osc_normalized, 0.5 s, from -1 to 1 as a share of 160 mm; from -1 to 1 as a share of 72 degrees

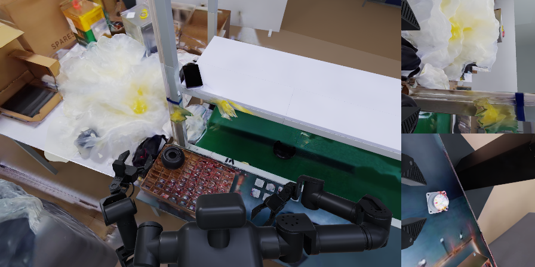R 157 -223 54, -38 49 -79, 81 59 -2, 52. L 485 337 250, 93 -26 -26, -28 -96 -3, 108. Camera -156 47 1299, 57 -1 -82, -5 -100 -2

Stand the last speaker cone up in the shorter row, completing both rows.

[-0.073, 0.118, -0.032, 0.011, 0.006, 0.086, 0.03, 0.000, 0.000, 0.000, 0.000, 0.000, 0.000, -1.00]
